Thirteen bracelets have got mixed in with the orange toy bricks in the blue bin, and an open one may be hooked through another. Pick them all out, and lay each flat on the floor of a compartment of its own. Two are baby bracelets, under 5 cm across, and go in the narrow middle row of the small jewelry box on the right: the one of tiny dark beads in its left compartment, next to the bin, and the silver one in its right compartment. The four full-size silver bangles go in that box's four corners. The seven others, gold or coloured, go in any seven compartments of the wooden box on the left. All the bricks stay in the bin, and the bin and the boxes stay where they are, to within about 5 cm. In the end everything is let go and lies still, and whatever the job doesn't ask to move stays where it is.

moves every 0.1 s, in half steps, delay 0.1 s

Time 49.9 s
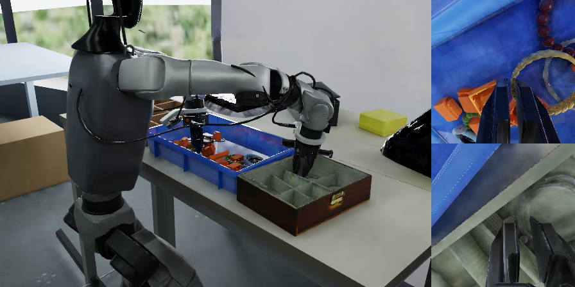C522 R547609468488598515599513499012e517545439 L487607499505598482470519593004e449552532

R498492500 L503448492
R498474500 L503430492
R498454500 L501422490
R496438500 L501434488
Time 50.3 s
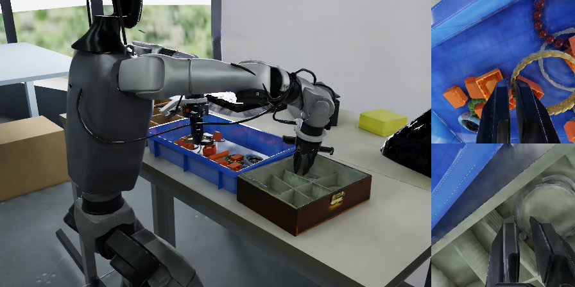C522 R548604468488598517599512498012e516542439 L487597500505598483470518594004e449547532

R494430497 L499450488494502501497
R494442497 L501470490
R493460495 L501482492
R494482497 L503488492
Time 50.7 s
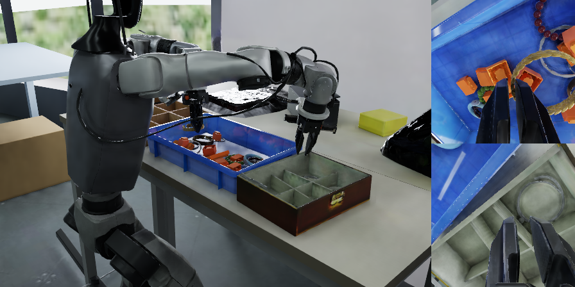C522 R548594468488598517599512498012e516536437 L487592499504598482470519594004e449543533

R496494496 L503490494
L503490494
L503490494
L505490493
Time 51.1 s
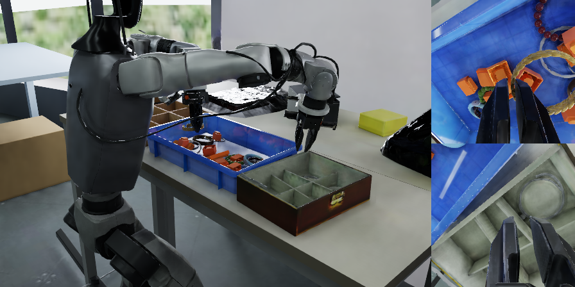C522 R547592468487598516599513498012e516535437 L487592499504598481470519594004e449543533

L506490495
L503490494
L503490494
L503490494
L505490493
L503490494
L503490494
L503490494
L506490495
L506490495
L504492496
L502494496
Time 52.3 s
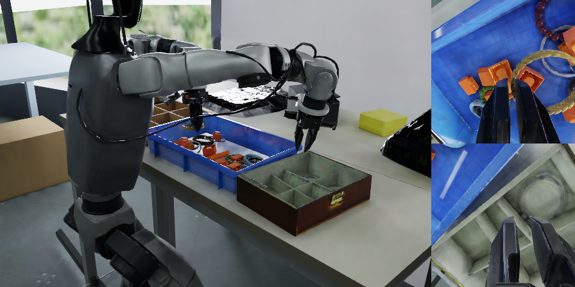C522 R547592468487598516599513498012e516535437 L487591499504598481470519594004e449543533

L502494496
L502494496
L504494496
L504494496
L504494496
L502494496
L502494496
L502494496
R498500504498492500500 L496494502500496498497
R495500507498486500500 L489496511500492498497
R491500513498470496500 L474496525502486500497
R486498520498456496500 L461500534502480502497
R477498527497436494500 L443500550502472504497
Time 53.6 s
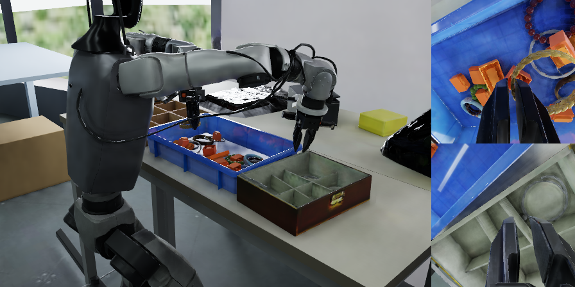C522 R545593469485598512598513512012e516535438 L483591504506598484462517591004e442542536

R473498533497424492500 L430502560502466504497
R468498538497414492500 L415502573505458506497
R468498540497410492500 L406502580505452506497
R466498540499406492500 L399502589507448505497
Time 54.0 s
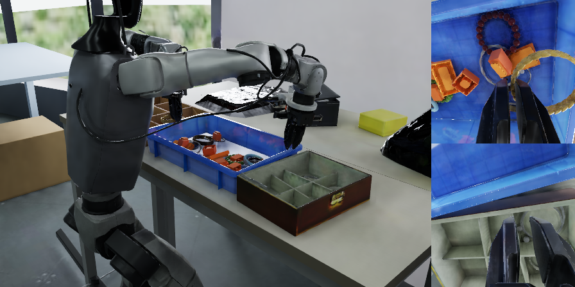C522 R540593474485599503582511556012e516535439 L468592520506599490437512577004e424539538

R466498540501406490500 L397504593505448508497
R466496540501406490500 L399508595505450508497
R464496542503406490500 L400512597505450510497
R466496542505406491500 L405514590505454510497
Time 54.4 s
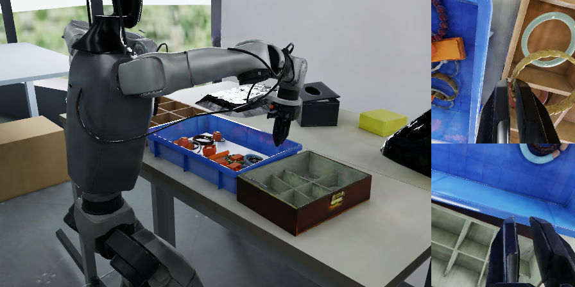C522 R535594478490599496547508588012e516535442 L451592535505600494417507555004e408535535

R466496542505408491500 L414514583503458510497
R466496544507410493500 L429512568501466508497
R468494544509414493500 L438512557501470508497
R474492537510426495500 L452510539501478506497
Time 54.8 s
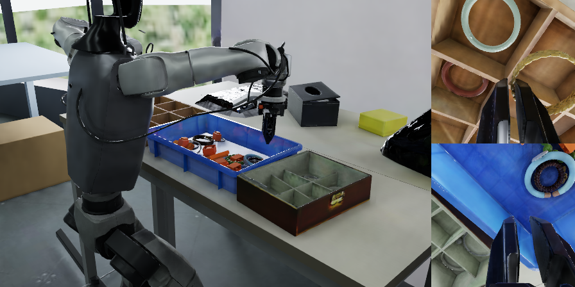C522 R529594484496600494494506600012e515535447 L438593549502600497406502533004e402533531

R477492533508438495500 L463510530501484506497
R484492524506456497500 L478508516500492504497
R486492522506468499500 L487506507
R492492515506484499500 L492506499
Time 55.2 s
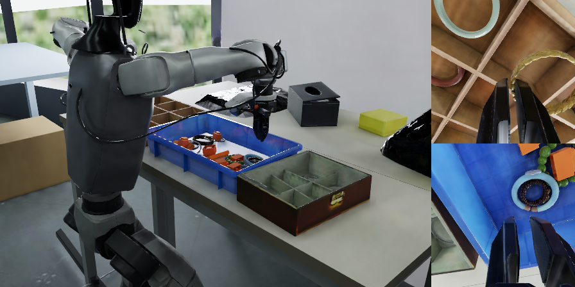C522 R526594487501600496461504592012e515536450 L434594554500600499403501525004e402533531

R493492513504492500500 L492504499
R495492511 L492504499
R497494510 L492504499
R497494510 L492504499
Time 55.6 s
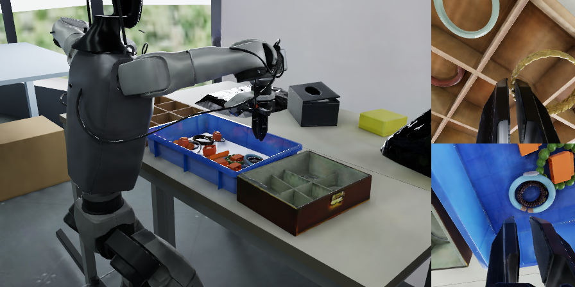C522 R526594488501600496457504590012e515536451 L434594554500600498403501525004e402533531

R497494508 L492504499
R495494509 L492504499
R495494509 L492504501
R495494509 L492504499
R497494508 L492504501
R497494508 L494504501
R497494508 L494504501
R497494508 L494504501
R497494508 L494504499
R497494508 L494504499
R495494509 L496504498
R495494509 L496502500
R495494509 L494502501
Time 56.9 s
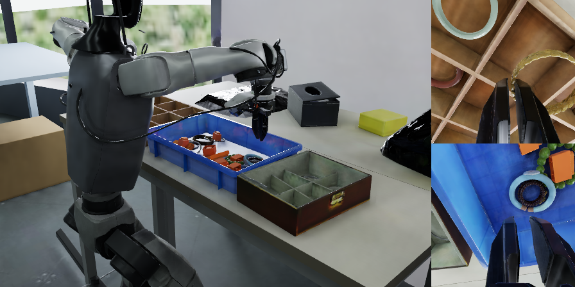C522 R526594488501600496456504590012e515536451 L433594553500600498403500525004e402533531

R497494508 L494502501
R497494508 L496504500
R497494508 L494502501
R495494509 L494502501
R495494509 L494502501
R497494508 L494502501
R497492508 L494502501
R497492508 L494502501
R497494508 L494504501
R495494511 L494502501
R495494509 L496502500
R497494508
R495494509
R497492508
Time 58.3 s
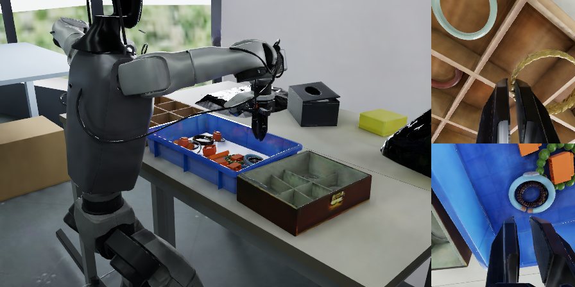C522 R526594488501600496456504590012e515536451 L433594553500600498403500525004e402533531

R497492508
R497502510 L496506502
R499512510 L496510502
R501534510 L498520502
R499550508 L498528502
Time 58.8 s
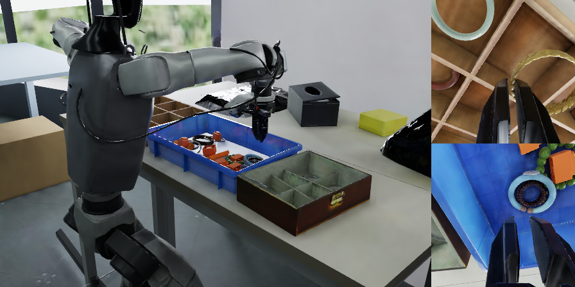C522 R526597488501600497456504590012e515538452 L432596553499600498403500525004e402534532

R499554508 L498540504
R501548508 L498548504
R503534506 L498552504
R503522506 L498550504
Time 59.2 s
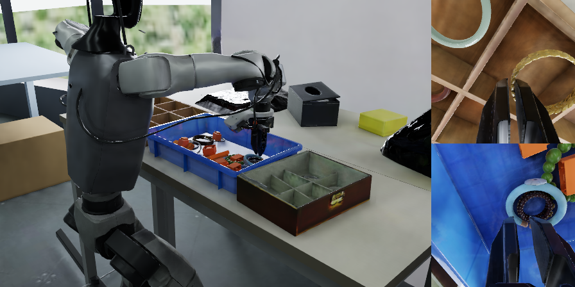C522 R526606488501600497455503589012e515542453 L432603553499600497403500525004e403535533

R501510506 L500540504
R499504506 L500532504
R496500504 L500520504
R496500504 L498514504
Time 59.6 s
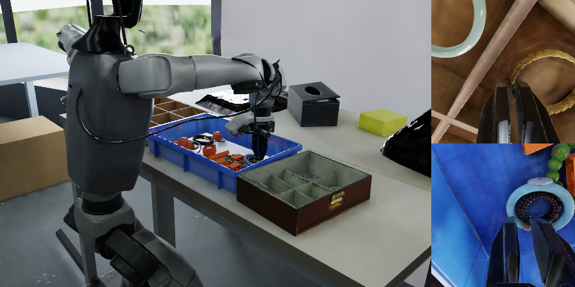C522 R527608489502600497456503590012e514543454 L432610554499600498403500525004e405538534

R494500505 L498508502
R496498504 L500504500
R496498504 L500502500502500498514
R496498504 L500502500500500500507
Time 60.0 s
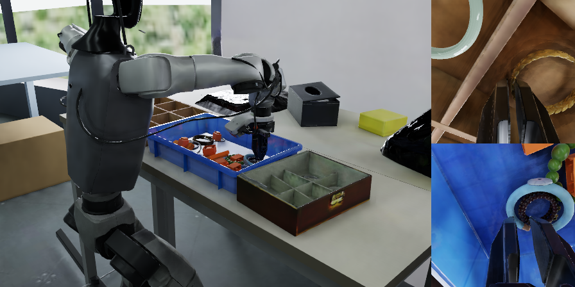C522 R527608489502600497456503590012e514543454 L432611554500600498403500524005e405538534

R496498504
R496498504
R496498504
R496498504
